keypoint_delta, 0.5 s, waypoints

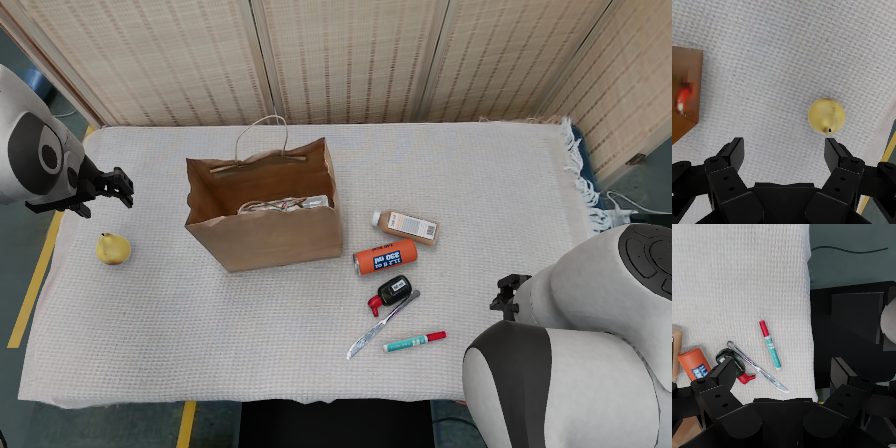R 241 591 94, 0 100 -1, -9 -1 -100, 85. L -460 669 360, -1 100 -3, -95 -2 -30, 72. Camera 908, -1 90 43, 100 1 0

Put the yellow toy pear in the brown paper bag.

L408590488507503499501498517
